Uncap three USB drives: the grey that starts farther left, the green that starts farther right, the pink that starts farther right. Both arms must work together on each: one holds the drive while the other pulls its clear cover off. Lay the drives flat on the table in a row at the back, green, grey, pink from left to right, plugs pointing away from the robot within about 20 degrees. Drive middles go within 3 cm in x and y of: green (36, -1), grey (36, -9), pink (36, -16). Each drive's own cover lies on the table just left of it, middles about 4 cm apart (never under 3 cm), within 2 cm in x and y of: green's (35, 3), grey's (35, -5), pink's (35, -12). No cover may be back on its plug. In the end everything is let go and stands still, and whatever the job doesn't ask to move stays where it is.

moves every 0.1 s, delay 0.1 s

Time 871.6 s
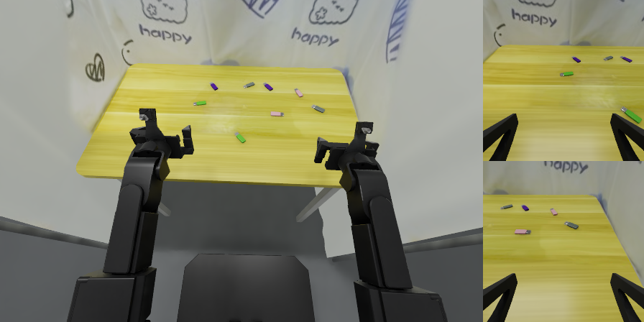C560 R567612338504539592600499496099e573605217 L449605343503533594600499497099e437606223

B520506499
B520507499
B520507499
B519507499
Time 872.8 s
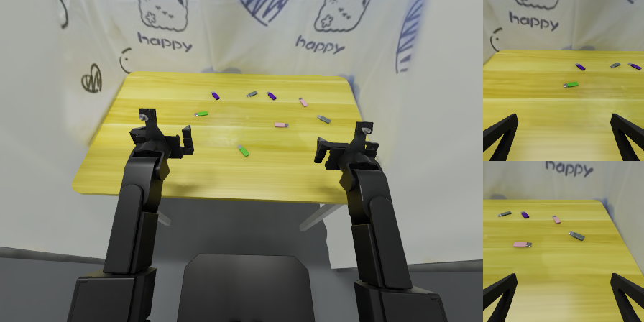C559 R566614334505539592600499495099e571608213 L449608340504533594600499496099e435608220

B520506499
B520506499
B520506499
B519506499
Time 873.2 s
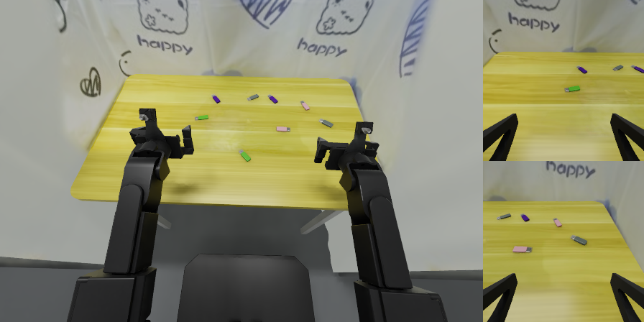C560 R566615336506539592600499494099e570609216 L449609344505533594600499495099e434609224

B519507499
B519507498
B520507499
B520506499
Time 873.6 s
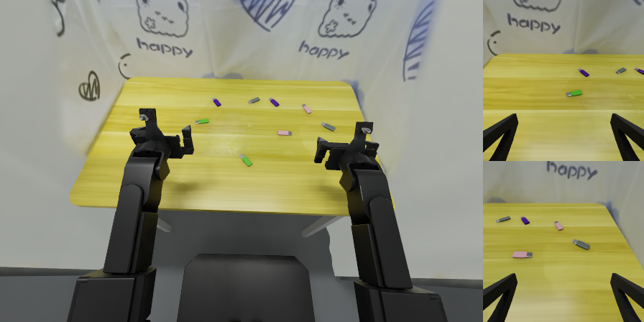C560 R568617334505539592600499495099e573611214 L451611341504533594600499496099e437612221

B520506499
B520506499
B520506498
B520507499
